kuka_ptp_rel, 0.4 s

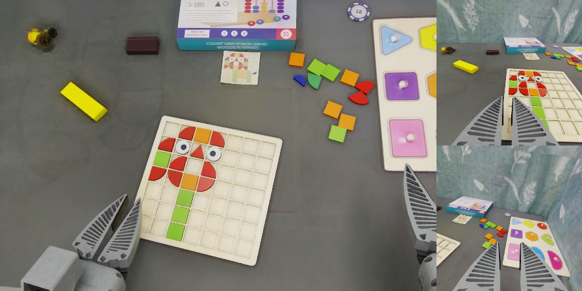R joints -121 7 -13 -160 -40 -60 28, 453 -183 141, 87 7 -49, 15 -98 13, 41. L joints 141 33 -13 -150 -41 35 17, 391 234 49, 81 -14 -57, -14 -99 4, 17. Camera 338 35 623, 27 11 -96, 9 -99 -9

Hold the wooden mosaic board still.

R: PTP_REL {A1 -0.02, A2 0.25, A3 0.08, A4 0.71, A5 0.24, A6 0.66, A7 -0.35}
R: GRIP(41.6)
L: PTP_REL {A1 -0.15, A2 1.37, A3 1.00, A4 1.52, A5 1.46, A6 -1.02, A7 -0.52}
L: GRIP(17.3)
